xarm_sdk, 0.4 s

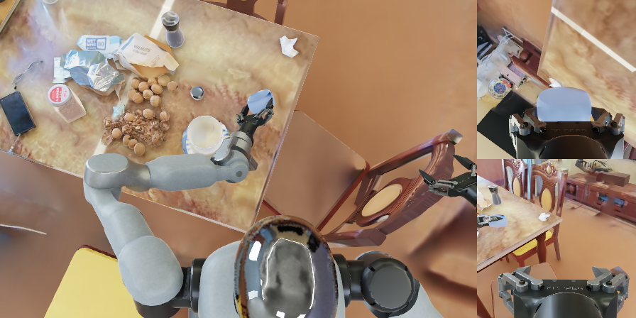R 299 -473 300, 76 29 -58, 37 -93 1, 102. L 584 -28 103, 86 -36 -36, 10 81 -57, 87. Camera -12 57 1337, 31 0 -95, -3 -100 0
right.set_servo_cartesian([298.6, -472.7, 300.0, 178.7, -54.8, 22.5])
right.set_gripper_position(850)
left.set_servo_cartesian([584.1, -28.5, 102.6, -122.0, 47.6, -137.2])
left.set_gripper_position(724)

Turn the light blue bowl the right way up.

left.set_servo_cartesian([588.0, -27.9, 99.3, -157.7, 70.6, -174.1])
left.set_gripper_position(383)
